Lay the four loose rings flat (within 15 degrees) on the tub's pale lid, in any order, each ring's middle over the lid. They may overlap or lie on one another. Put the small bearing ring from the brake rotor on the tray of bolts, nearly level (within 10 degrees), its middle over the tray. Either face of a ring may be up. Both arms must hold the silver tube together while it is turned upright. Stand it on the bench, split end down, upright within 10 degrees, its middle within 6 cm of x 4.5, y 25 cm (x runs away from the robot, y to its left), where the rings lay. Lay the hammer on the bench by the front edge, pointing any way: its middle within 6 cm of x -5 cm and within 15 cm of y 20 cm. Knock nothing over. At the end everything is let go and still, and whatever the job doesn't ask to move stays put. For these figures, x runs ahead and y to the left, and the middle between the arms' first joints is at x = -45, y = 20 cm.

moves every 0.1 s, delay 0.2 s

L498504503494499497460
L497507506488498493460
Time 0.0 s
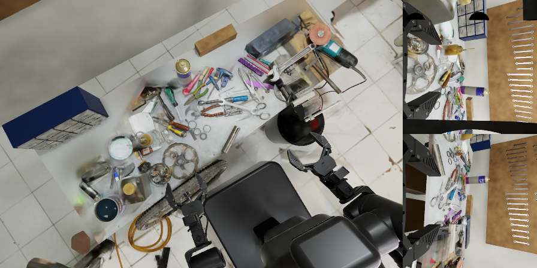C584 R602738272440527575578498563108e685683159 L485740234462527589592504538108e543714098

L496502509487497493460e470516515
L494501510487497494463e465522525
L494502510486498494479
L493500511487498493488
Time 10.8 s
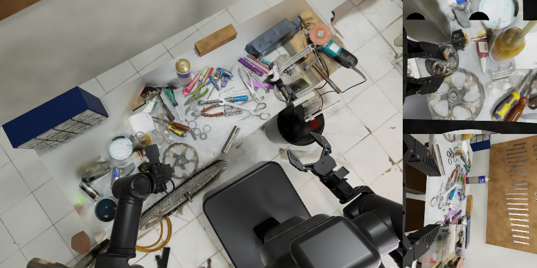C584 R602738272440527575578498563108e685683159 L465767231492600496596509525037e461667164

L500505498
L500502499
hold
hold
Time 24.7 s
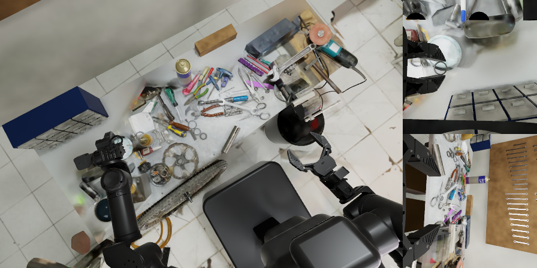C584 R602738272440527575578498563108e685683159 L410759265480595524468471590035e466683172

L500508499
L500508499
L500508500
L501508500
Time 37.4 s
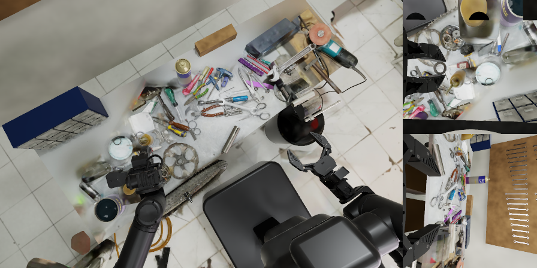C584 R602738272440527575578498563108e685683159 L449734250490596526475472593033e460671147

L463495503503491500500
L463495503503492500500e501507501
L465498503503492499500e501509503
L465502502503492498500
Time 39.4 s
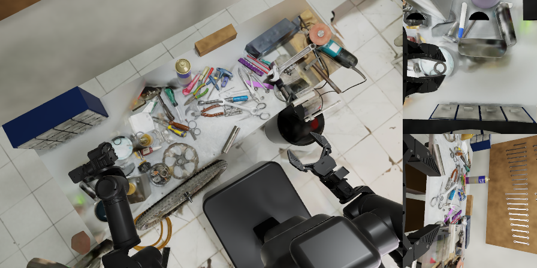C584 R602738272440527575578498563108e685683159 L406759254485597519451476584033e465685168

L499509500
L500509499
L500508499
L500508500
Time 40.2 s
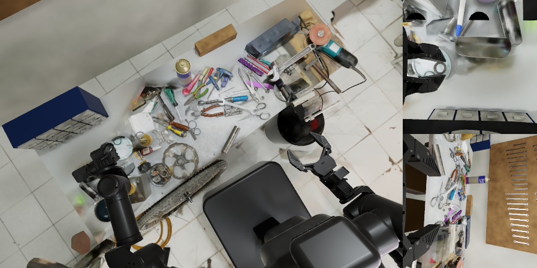C584 R602738272440527575578498563108e685683159 L406765254485597519451476584033e466687169

hold
L500500500499500501514
L500500500499500501510
L501499501500500500507
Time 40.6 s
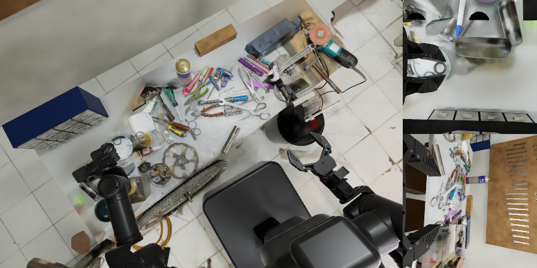C584 R602738272440527575578498563108e685683159 L406765254484597519451476584035e466687169

L500498501
L501479500
L502461500
L506447502505500501500
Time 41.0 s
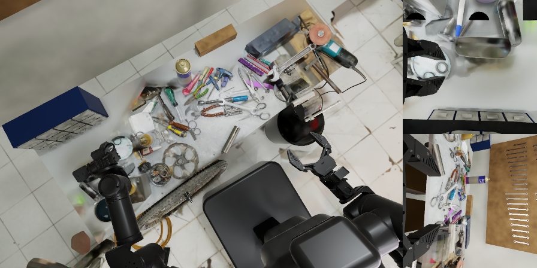C584 R602738272440527575578498563108e685683159 L407763253485597518451477584042e465686167

L513444501508501501500
L518444499508501500500
L520445499508502500500e496493473
L527451499507503501500e497495476
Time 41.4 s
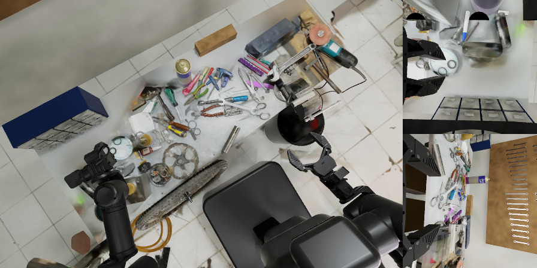C584 R602738272440527575578498563108e685683159 L410741253484595525451470582042e463681158

L533458498506504501500
L536472499503505501500
L533482499501505501500
L535491499499506501500
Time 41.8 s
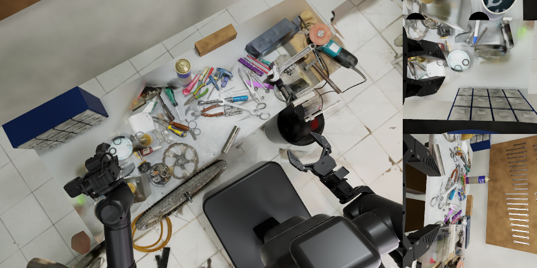C584 R602738272440527575578498563108e685683159 L422725252484593534456463582042e461679150

L535495499499506501500
L536499499498506500500
L536502498497506500500
L535504499498506501500
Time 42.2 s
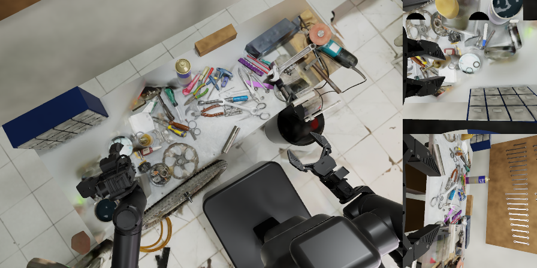C584 R602738272440527575578498563108e685683159 L436722252486593533463464586042e461678147

L536505500498507501500
L536507501497507500500
L536508502497507500500
L535511504496507500500
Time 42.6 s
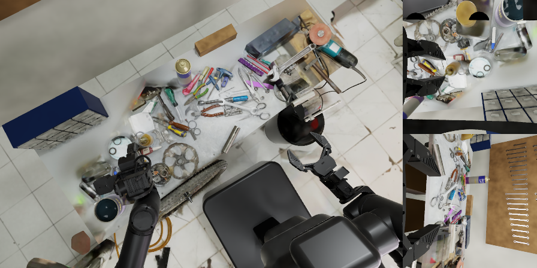C584 R602738272440527575578498563108e685683159 L450724253488594531471466590042e462679149

L534513505496507500500
L532514507496507500500e500498516
L531515507496507500500e500496517
L528515509496507501500
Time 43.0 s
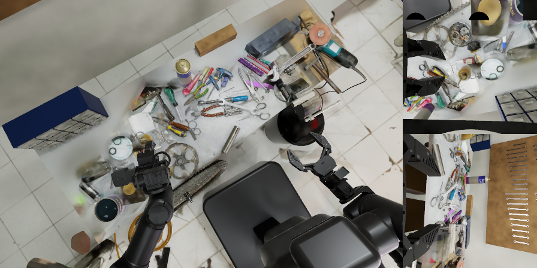C584 R602738272440527575578498563108e685683159 L464729255491596527480472594042e462682154

L529517511496507500500
L527520511495506500500
L525521511495506500500e504499524
L523522512495506499500e504495524
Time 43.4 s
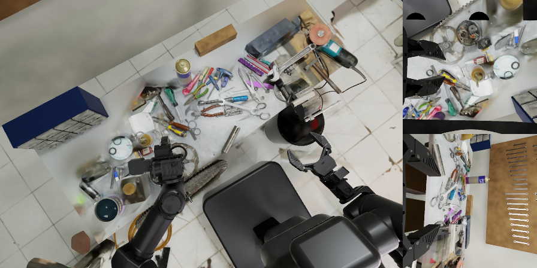C584 R602738272440527575578498563108e685683159 L475736260493597522490477597042e463682162

L519521514495506500500
L520522514495507500500
L520523514495506500500
L519523514495506500500e509497527
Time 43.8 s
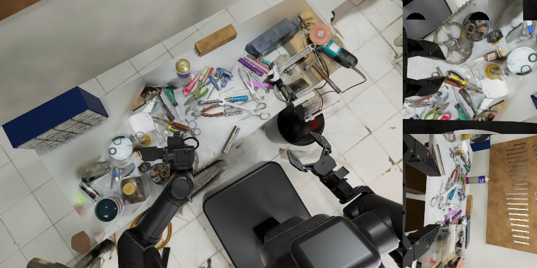C584 R602738272440527575578498563108e685683159 L485745265496599516499484599042e466683172

L520524514495506500500e510495527
L517522515495506501500
L519523515495506500500
L511513508497503500500
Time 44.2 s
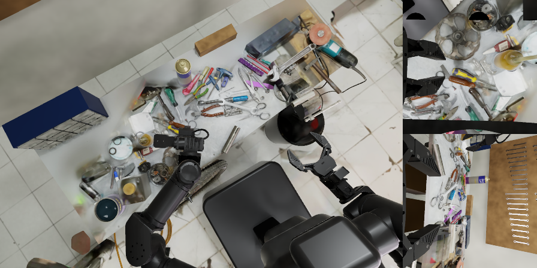C584 R602738272440527575578498563108e685683159 L493755271497600509508491599042e470684182

L509513506497502500500
L511515508497503499500e509498516
L513516507497504499500e510498516
L503507505
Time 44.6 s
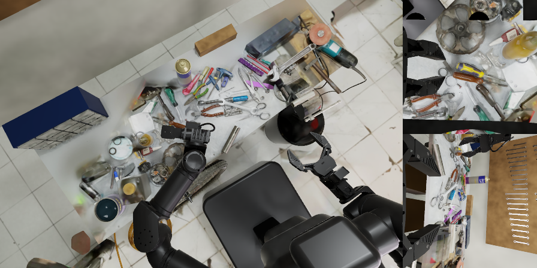C584 R602738272440527575578498563108e685683159 L499762275499600505513496599042e474685189

L504507503
L504509503499500500500
L505510501
L504508501
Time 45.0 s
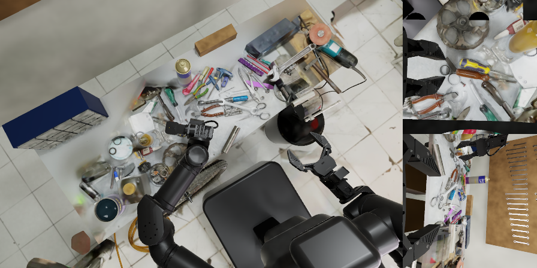C584 R602738272440527575578498563108e685683159 L501765277498600503515497599042e476685193

L504507501499501500500
L503507501
L503507501
L503507501
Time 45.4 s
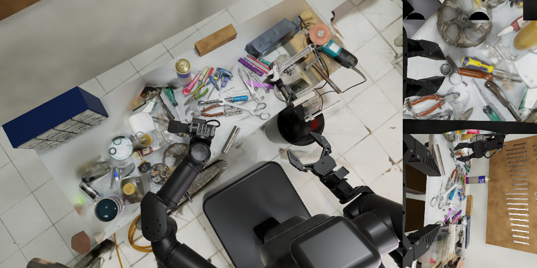C584 R602738272440527575578498563108e685683159 L502768278498600502516498599042e478686194

L502504500
hold
hold
hold
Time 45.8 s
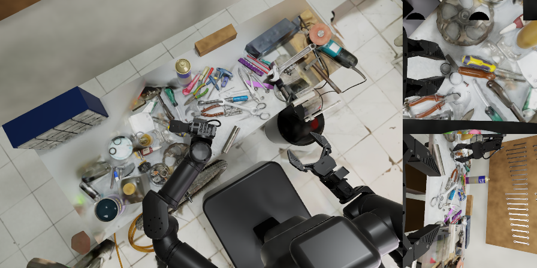C584 R602738272440527575578498563108e685683159 L503769278498600502516498599042e479687195

L501504500
L501506501
L501506501
L500506501
L500507500
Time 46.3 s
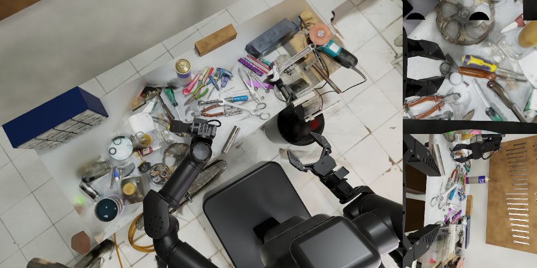C584 R602738272440527575578498563108e685683159 L503771278498600502516498599042e479688195

L500507499
L500507500
L500507500
L500506500
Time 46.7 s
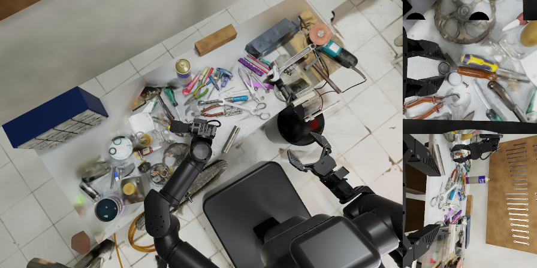C584 R602738272440527575578498563108e685683159 L503774278498600502516498599042e480689195

L500504500
L500503500
L500503500
L501504500
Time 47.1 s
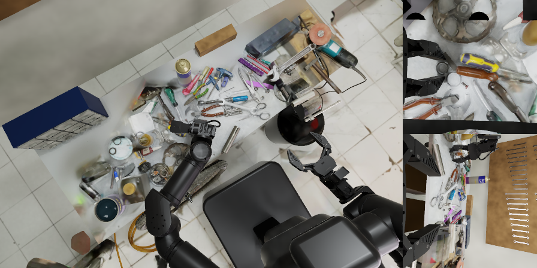C584 R602738272440527575578498563108e685683159 L503775278498600502516498599042e480690196

L500500500
L500500500
hold
hold
